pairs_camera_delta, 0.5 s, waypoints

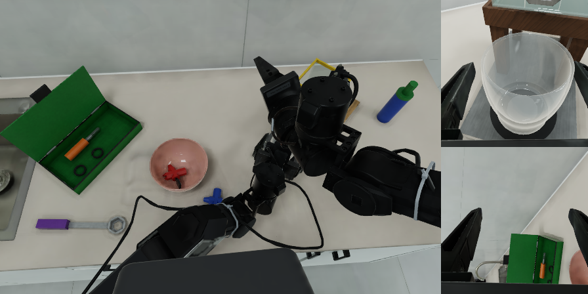R 80 -115 502, -28 -70 66, 37 55 75, 76. L 164 -5 734, 41 -71 57, 91 36 -20, 91. Camera 722, 0 -47 -88

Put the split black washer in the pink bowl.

R: grip=+1 | L: position x=-69 y=+46 z=-62 rotation rx=-7.1 ry=-3.3 rz=+2.4 grip=+1
